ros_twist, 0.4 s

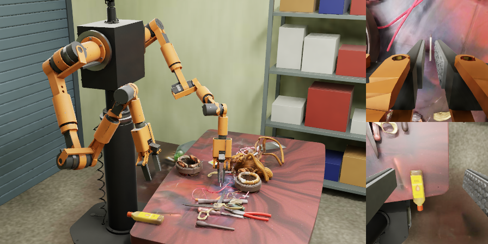R 370 -417 226, 25 -2 -97, -6 -100 0, 73. L 520 -5 34, 4 -15 -99, -97 -25 0, 12. Camera 938 -1681 939, -32 88 -34, 94 34 0

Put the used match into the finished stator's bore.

right_twist: {linear: {x: 0.000, y: 0.000, z: 0.000}, angular: {x: 0.00, y: 0.00, z: 0.00}}
right_gripper: {position: 0.073}
left_twist: {linear: {x: 0.001, y: 0.000, z: -0.011}, angular: {x: 0.00, y: 0.00, z: 0.00}}
left_gripper: {position: 0.011}
